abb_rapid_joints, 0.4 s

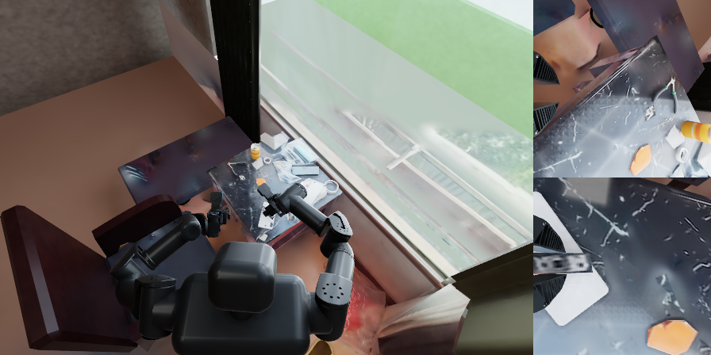R joints -61 -22 73 -70 -60 62 0, 538 -71 40, 26 24 -93, 70 -71 1, 22. L joints -28 42 -44 -113 91 39 65, 490 149 133, 64 -3 -77, -5 -100 0, 19. Camera -100 -40 1354, 54 -1 -84, 2 -100 3
T_ROB_R: MoveAbsJ [-60.7,-21.7,72.5,-70.1,-59.9,62.0,0.2], vmax, fine, tool0;
T_ROB_R: g_MoveTo 21.8;
T_ROB_L: MoveAbsJ [-28.0,42.0,-44.1,-113.3,90.6,39.1,65.0], vmax, fine, tool0;
T_ROB_L: g_MoveTo 18.8;

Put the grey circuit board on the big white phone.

T_ROB_R: MoveAbsJ [-54.4,-16.4,57.9,-65.2,-71.4,65.5,-23.6], vmax, fine, tool0;
T_ROB_R: g_MoveTo 10.1;
T_ROB_L: g_MoveTo 18.7;
